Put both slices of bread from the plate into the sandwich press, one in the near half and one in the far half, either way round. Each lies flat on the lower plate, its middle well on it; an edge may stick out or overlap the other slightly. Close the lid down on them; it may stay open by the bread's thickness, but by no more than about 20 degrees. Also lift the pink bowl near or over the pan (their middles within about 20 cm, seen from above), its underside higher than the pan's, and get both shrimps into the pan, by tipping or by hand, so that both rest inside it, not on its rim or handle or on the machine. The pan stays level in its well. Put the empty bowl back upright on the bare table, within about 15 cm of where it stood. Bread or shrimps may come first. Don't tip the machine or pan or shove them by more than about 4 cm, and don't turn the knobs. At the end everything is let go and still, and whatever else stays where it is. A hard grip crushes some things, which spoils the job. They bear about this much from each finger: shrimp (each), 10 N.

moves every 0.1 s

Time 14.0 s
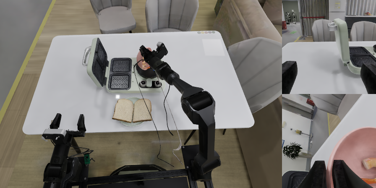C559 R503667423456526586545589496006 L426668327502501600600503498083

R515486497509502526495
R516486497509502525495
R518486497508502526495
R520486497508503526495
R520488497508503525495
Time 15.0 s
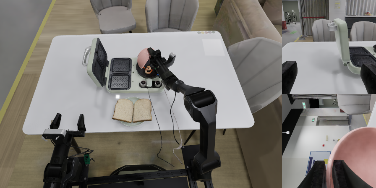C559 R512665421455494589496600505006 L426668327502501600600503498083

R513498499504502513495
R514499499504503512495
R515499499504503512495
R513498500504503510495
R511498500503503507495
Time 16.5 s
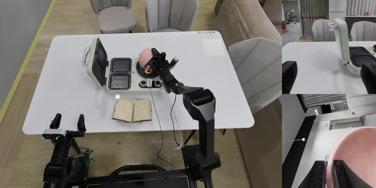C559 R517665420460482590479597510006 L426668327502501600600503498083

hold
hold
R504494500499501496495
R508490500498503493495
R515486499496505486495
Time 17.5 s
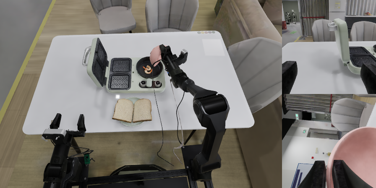C559 R528659420467501594510600502006 L426668327502501600600503498083

R531513497490506475495
R533516497490506475495
R534518497490505475495
R535520497489504475495
R537522497488504475495
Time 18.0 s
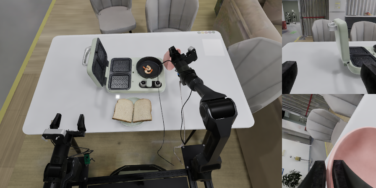C559 R544665419479524595544589487006 L426668327502501600600503498083

R538523497488503475495
R539523497489502475495
R540521498489502475495
R527513499493501482495
R527513499492500483495
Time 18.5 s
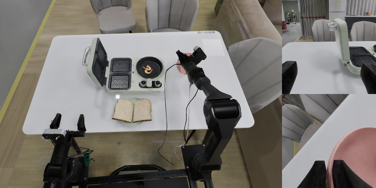C559 R558673418492541591568569475006 L426668327502501600600503498083

R531515499491500482495
R526514499492500485495
R530517499491500484495
R534521499489500482495
R529520499490500484495
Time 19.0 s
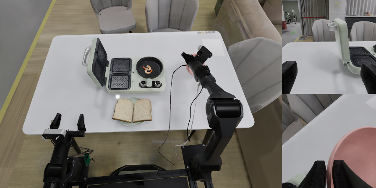C559 R570676418501549587581551471006 L426668327502501600600503498083

R533522499489499483495
R536523498488498482495
R532520498489498485495
R535521497488498485495
R537521497487498485495
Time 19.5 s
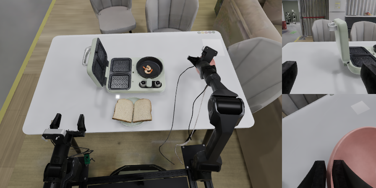C559 R583682418510557581591528469006 L426668327502501600600503498083

R532520497488498487495
R534521496487497486495
R536522495487496485495
R532520495488497487495
R534522494487496487495
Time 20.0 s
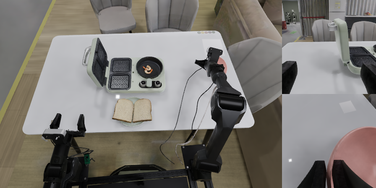C559 R596688417517564575596507472006 L426668327502501600600503498083

R536523494486495487495
R532521494487495487495
R532524493486495488495
R530526493486495488495
R526523493487495489495
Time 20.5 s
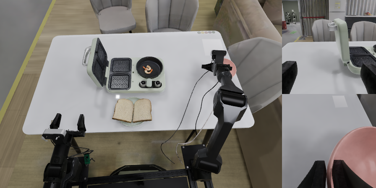C559 R609695417523569568597487480006 L426668327502501600600503498083

R523523493487495491495
R519521493488496493495
R516519493489496494495
R511516493491498496495
R507515493492498498495
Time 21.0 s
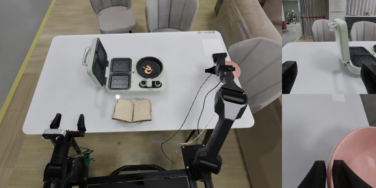C559 R617703416527574562596475489006 L426668327502501600600503498083

R505514494493499499495
R504513494494499499495
R503513494494500500495
R502510494495501501495
R502510494495501501495
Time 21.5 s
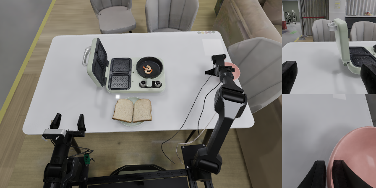C559 R618706416526575560596473492006 L426668327502501600600503498083

R502511494495501501495
R501510494495501501495
R501507494496502501495
R501504494496502501495
R501504494496501501495
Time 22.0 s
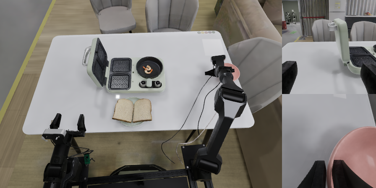C559 R618708416526576559596472493006 L426668327502501600600503498083

R501504494496501501495
R500504494496501501495
R500503495497502501495
R500503495497501501495
R500503496
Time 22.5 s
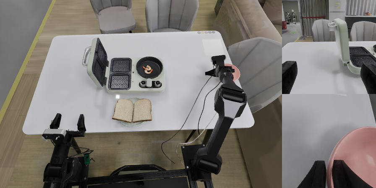C559 R618708415527577558596472493006 L426668327502501600600503498083

R499503497
R499502498
R500502498
R500502498
R500502499
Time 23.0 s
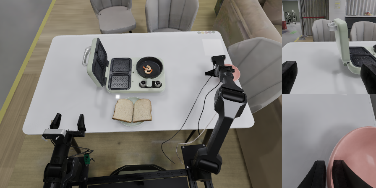C559 R618708415527578557596472493006 L426668327502501600600503498083

R500502499
R500502499
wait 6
R500501499500500500514
hold
hold
R500499502501500500491
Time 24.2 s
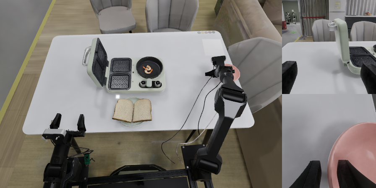C559 R618709414526579556596473493016 L426668327502501600600503498083

R499498502502500499491
R500498502
R499498502
R499497503
R499497502
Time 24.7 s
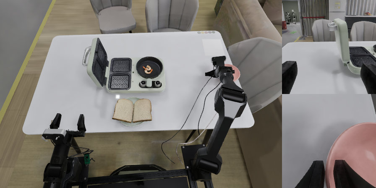C559 R618709414527578556596473492010 L426668327502501600600503498083

R499497501500499500516
R499497501500499500516
R497492497500499500518
R495486493501499500511
R489477484502500501507
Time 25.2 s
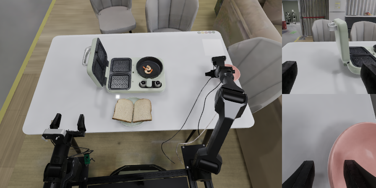C559 R618707413526578556596473493036 L426668327502501600600503498083

R483471478503501502500
R475474475505502505500
R470479476506503507500
R471486479506503508500
R469493479505504510500
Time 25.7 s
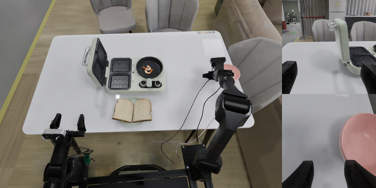C559 R609698403524577560597478490037 L426668327502501600600503498083

R466497479506504511500
R464500477506505512500
R474501485504503509500
R474503486504503509500
R471506483504504510500
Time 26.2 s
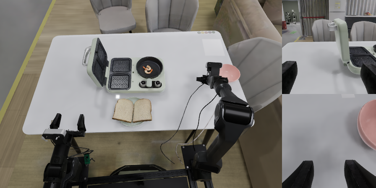C559 R596695393517575564598492483037 L426668327502501600600503498083

R465508479504504511500
R475508485503503509500
R475508485503503509500
R473510482503503510500
R467512477503503511500
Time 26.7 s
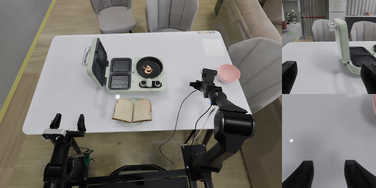C559 R583696385510573568598505479037 L426668327502501600600503498083

R475511484502502508500
R475511484502502509506
R473511482502503511506
R468513477502503513500
R476512483501502510500
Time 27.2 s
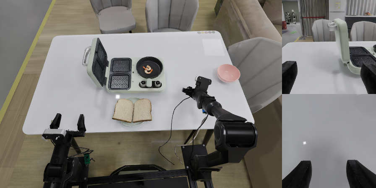C559 R571697376503570571595520477042 L426668327502501600600503498083

R475511483500501510500
R472511481500500511500
R467513476501500513500
R475513482500501510500
R475512482500500510500
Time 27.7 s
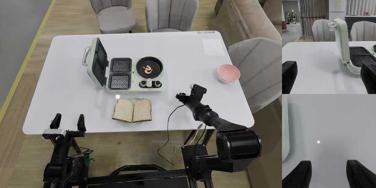C559 R560698367493568573591534477042 L426668327502501600600503498083

R472510481500500511500
R467511477500501513500
R475511483499501510500
R476510482498501510506
R473510480498500511506
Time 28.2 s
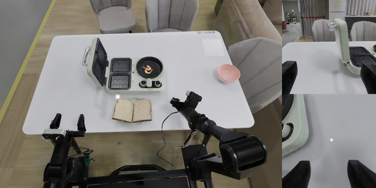C559 R549698358482564575585549479046 L426668327502501600600503498083

R468510476498500514500
R477511483498500510500
R477510482498500511500
R474509480498500512500
R469509475497500514500
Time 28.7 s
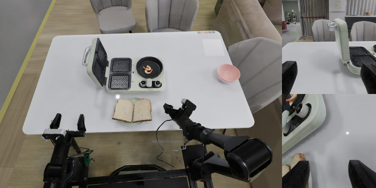C559 R537698348469559575574565480048 L426668327502501600600503498083

R468509474496500515500
R468509474496500515500
R473510479496501512500
R477511482496501509500
R481513486496501507500
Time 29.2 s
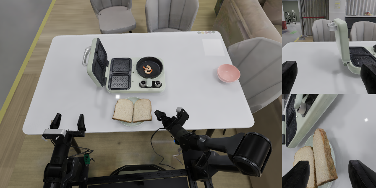C559 R524697339456552573557579479048 L426668327502501600600503498083

R484515487496501505500
R489515491497501502500
R491515494498501500500
R492515495498501499500
R493515496498501499500
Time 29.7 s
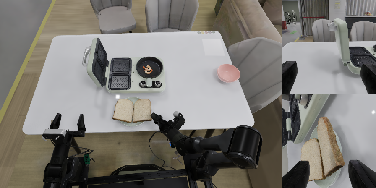C559 R519697335452549573548584476048 L426668327502501600600503498083

R493515496
R494514497499500498500
R494514498
R493513498499500498500
R494513499
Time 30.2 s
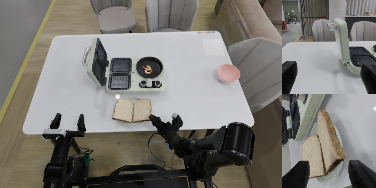C559 R517699333450548572545585474048 L426668327502501600600503498083

R496512500500500497500
R497511501500500496500
R498510502501500496500
R499510502501500495500
R499510502501500495500
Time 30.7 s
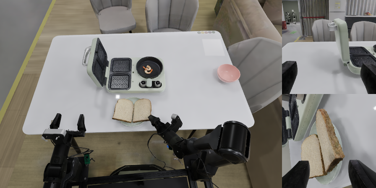C559 R516700333451548573545585473048 L426668327502501600600503498083

R499508501500500496500
R499505501500499497500
R500503500
hold
hold
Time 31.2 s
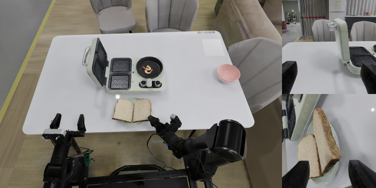C559 R516701333452550572547584473048 L426668327502501600600503498083

hold
hold
hold
hold
hold
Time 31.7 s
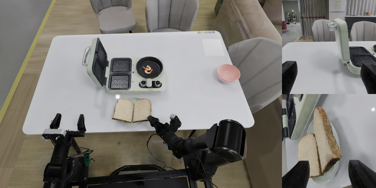C559 R515701333452549572547584474048 L426668327502501600600503498083

hold
R498503504499502499500
R495505507498503497500
R492507511497505496500
R491510514496506496500
R493511514497506497500
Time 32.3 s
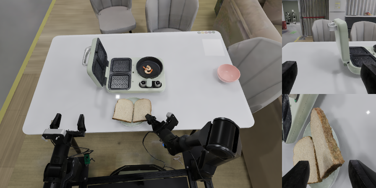C559 R512704337457553573550581470048 L426668327502501600600503498083

R494512514497505497500
R496509511498504498500
R497507509498504499500
R498504505499503500500
R500501503
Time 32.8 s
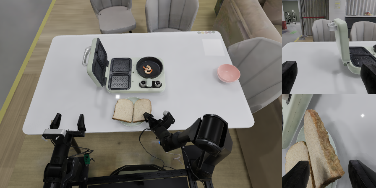C559 R511708340461556573552579467048 L426668327502501600600503498083

R500499502499502501495
R500498501500502502495
R500498501500501501494
R500498501500501501494
R500498501500501502494
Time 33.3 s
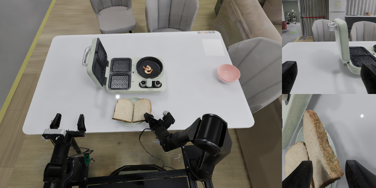C559 R511708340462556573552579467039 L426668327502501600600503498083

R500498501500501501494
R500498501500501501494
R500498500500501501494
R500498500500500501494
R499498500500500501494
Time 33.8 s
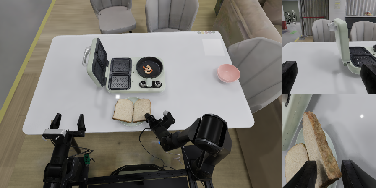C559 R511708341463556574551579466029 L426669327502501600600503498083

R499498500500500501494
R499499500500499500494
R499499500500499500494
R500500500500500500494
R499501499500500500494
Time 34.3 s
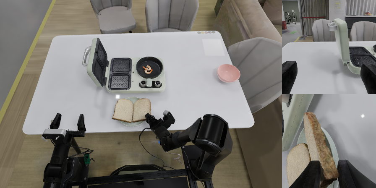C559 R511707341462556574550579466019 L426669327502501600600503498083

R500501499500500500494
R500501499500500500494
R500501499500500499494
R500502499499500499495
R501502499499500499495
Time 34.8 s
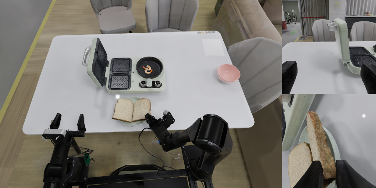C559 R510707341462555574550580467012 L426669327502501600600503498083

R502503499499500499495
R501503499499500499495
R501502499499500499495
R502502499499500499507
R502503499
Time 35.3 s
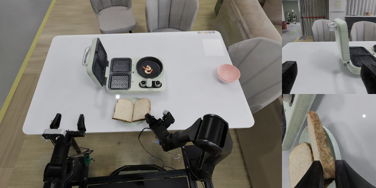C559 R510706341462555574550580467011 L426669327502501600600503498083

R502498500500500501500
R501492500501500503500
R502483502502501505500
R502476503503501507500
R503469505505502509500
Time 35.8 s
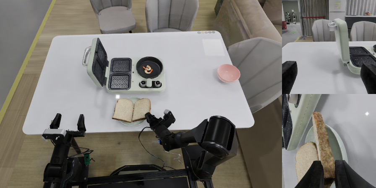C559 R510703341460553574547582467010 L426669327502501600600503498083

R505464507507502511500
R507460509508503512500
R508458510509504513500
R506461508509503511500
R506466508508503510500
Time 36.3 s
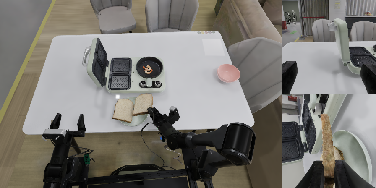C559 R513690343456542579533590470009 L426669327502501600600503498083

R504476506506502507500
R502484505505501504500
R501490503504501502500
R500492503504500502500
R500492503504500501500
